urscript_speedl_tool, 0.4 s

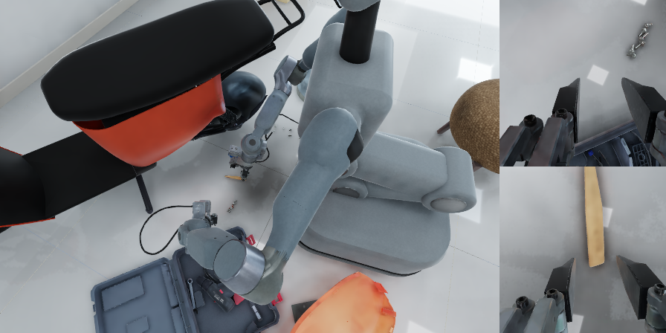R -22 1214 654, -12 99 2, 19 0 98, 37. L -164 1095 409, 1 85 53, 100 0 -1, 36. Camera 1244, 0 86 51, 100 -1 0

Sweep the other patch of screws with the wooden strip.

speedl(in_tool([0.007, 0.002, 0.025, 0.00, 0.00, 0.00]), a=5) # right
rq_move(164) # right
speedl(in_tool([0.001, 0.001, 0.000, 0.00, 0.00, 0.00]), a=5) # left
rq_move(165) # left
